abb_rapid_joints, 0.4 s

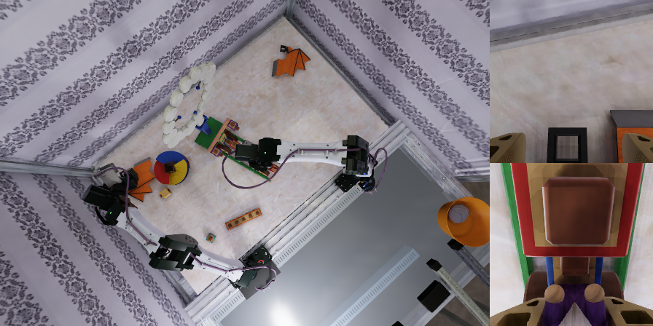R joints 43 123 104 -70 0 25, 300 -14 71, 0 1 -100, 33 -94 0, 29. L joints 22 149 131 -31 24 25, 631 460 60, 70 -17 -69, -24 -97 0, 58. Camera 259 98 950, 9 -6 -99, -65 -76 -1
T_ROB_R: MoveAbsJ [43.3,122.5,103.7,-70.0,-0.1,24.9], vmax, fine, tool0;
T_ROB_R: g_MoveTo 29.1;
T_ROB_L: MoveAbsJ [21.7,149.3,131.1,-30.8,24.2,24.7], vmax, fine, tool0;
T_ROB_L: g_MoveTo 57.8;

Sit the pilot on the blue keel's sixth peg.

T_ROB_R: MoveAbsJ [43.3,122.2,102.8,-69.3,0.0,25.4], vmax, fine, tool0;
T_ROB_R: g_MoveTo 58.3;
T_ROB_L: MoveAbsJ [21.7,149.3,131.4,-30.7,23.8,24.6], vmax, fine, tool0;
T_ROB_L: g_MoveTo 15.0;
